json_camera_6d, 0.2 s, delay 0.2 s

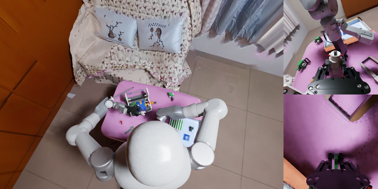R 159 250 1245, 2 37 93, -69 -67 27, 16. L -6 140 1111, 96 27 4, -27 96 7, 28. Camera 1262, -2 -37 -93
{"right": {"position": [0.159, 0.250, 1.245], "rotation": [-0.719, 0.650, -0.244, -0.695, -0.665, 0.274], "gripper": 0.016}, "left": {"position": [-0.006, 0.140, 1.111], "rotation": [0.021, 0.074, -0.997, -0.273, 0.960, 0.066], "gripper": 0.028}}

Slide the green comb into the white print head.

{"right": {"position": [0.157, 0.248, 1.243], "rotation": [-0.720, 0.649, -0.247, -0.694, -0.667, 0.272], "gripper": 0.000}, "left": {"position": [-0.006, 0.140, 1.111], "rotation": [0.020, 0.074, -0.997, -0.271, 0.960, 0.065], "gripper": 0.000}}
